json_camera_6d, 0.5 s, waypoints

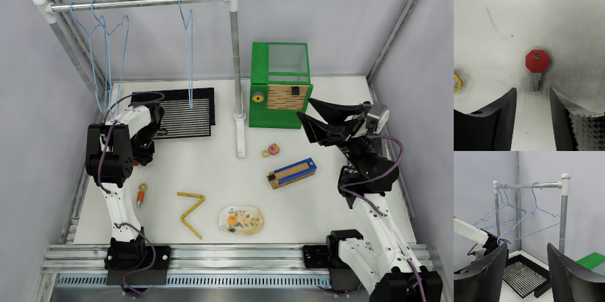R 190 -98 681, -66 -72 -20, 63 -68 37, 45. L -313 29 1097, -53 55 65, -18 -82 54, 40. Camera 980, -4 -50 -87
{"right": {"position": [0.190, -0.098, 0.681], "rotation": [0.403, -0.118, -0.907, 0.633, -0.680, 0.370], "gripper": 0.045}, "left": {"position": [-0.313, 0.029, 1.097], "rotation": [-0.831, -0.167, -0.531, -0.183, -0.819, 0.544], "gripper": 0.040}}

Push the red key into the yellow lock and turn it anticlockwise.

{"right": {"position": [0.190, -0.098, 0.681], "rotation": [0.403, -0.114, -0.908, 0.632, -0.683, 0.366], "gripper": 0.046}, "left": {"position": [-0.323, 0.033, 1.107], "rotation": [-0.834, -0.166, -0.526, -0.157, -0.842, 0.516], "gripper": 0.033}}
